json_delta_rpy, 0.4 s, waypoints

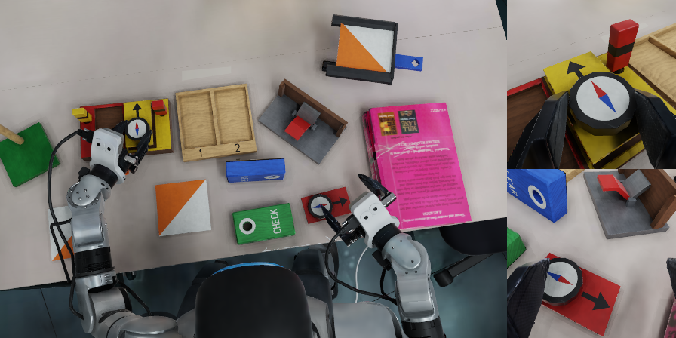R 216 -177 64, 78 43 -46, 54 -84 12, 83. L 381 193 52, 82 -46 -33, -49 -87 1, 46. Camera 81 0 921, 22 -2 -97, -10 -100 0

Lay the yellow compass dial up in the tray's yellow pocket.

{"right": {"position": {"x": 0.0, "y": 0.0, "z": 0.1}}, "left": {"position": {"x": -1.6, "y": -2.4, "z": -16.3}, "rotation": {"roll": 0.0, "pitch": -0.3, "yaw": 0.0}, "grip": 0.38}}
